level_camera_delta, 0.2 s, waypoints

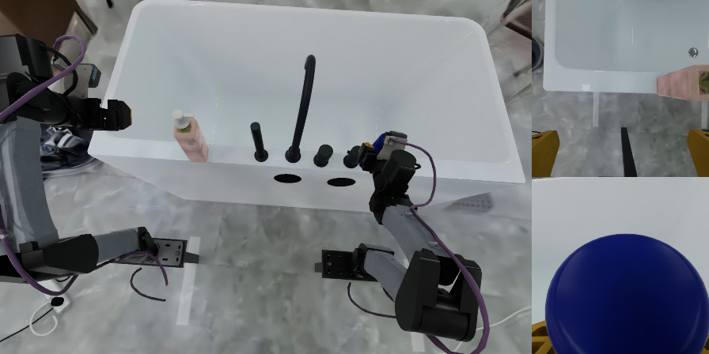R 347 721 349, 18 44 88, 98 1 -20, 55. L -363 532 332, 4 89 45, 100 -2 -3, 93. Camera 837, 1 94 33, 100 -1 0

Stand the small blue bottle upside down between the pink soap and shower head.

R501497504501499500485
